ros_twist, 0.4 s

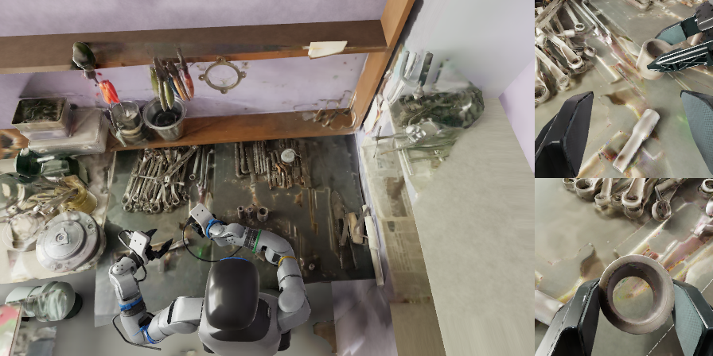R 326 169 63, 55 60 -59, 74 -67 1, 46. L 241 266 127, 79 -48 -38, -51 -86 2, 62. Camera -105 -47 1119, 49 -2 -87, -1 -100 2

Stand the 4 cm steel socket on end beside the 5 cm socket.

right_twist: {linear: {x: 0.002, y: -0.048, z: 0.031}, angular: {x: 0.13, y: -0.12, z: 0.05}}
right_gripper: {position: 0.034}
left_twist: {linear: {x: 0.025, y: -0.010, z: -0.016}, angular: {x: 0.12, y: 0.18, z: -0.11}}
left_gripper: {position: 0.055}
